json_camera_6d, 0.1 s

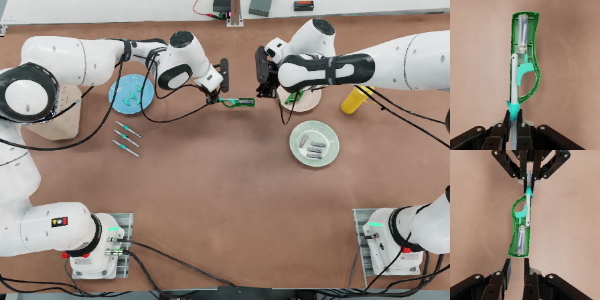R 134 -219 1023, -38 31 87, -4 -95 32, 22. L -36 -207 1092, 26 32 91, 0 94 -33, 12. Camera 1050, -2 -32 -95
{"right": {"position": [0.134, -0.219, 1.023], "rotation": [-0.925, -0.088, -0.370, -0.040, -0.945, 0.323], "gripper": 0.022}, "left": {"position": [-0.036, -0.207, 1.092], "rotation": [0.964, -0.089, -0.249, 0.002, 0.945, -0.328], "gripper": 0.012}}

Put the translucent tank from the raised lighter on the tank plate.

{"right": {"position": [0.120, -0.216, 1.032], "rotation": [-0.932, -0.124, -0.341, 0.006, -0.945, 0.326], "gripper": 0.022}, "left": {"position": [-0.036, -0.206, 1.091], "rotation": [0.965, -0.086, -0.248, 0.002, 0.947, -0.322], "gripper": 0.000}}
